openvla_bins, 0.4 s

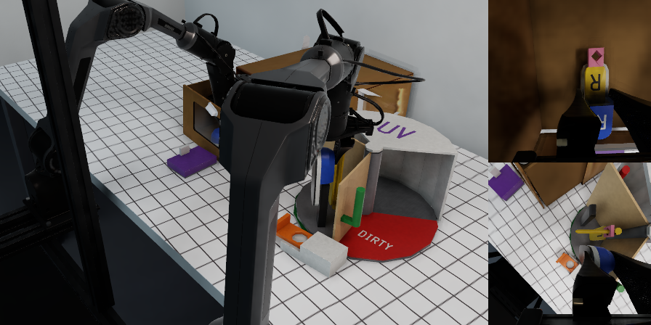R 139 -13 890, 3 62 78, 100 -2 -2, 34. L -26 -74 1249, 15 78 61, 58 43 -69, 45. Camera 626, 0 -85 -53

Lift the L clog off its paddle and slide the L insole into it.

121 124 125 128 128 128 0 128 126 129 129 128 128 0
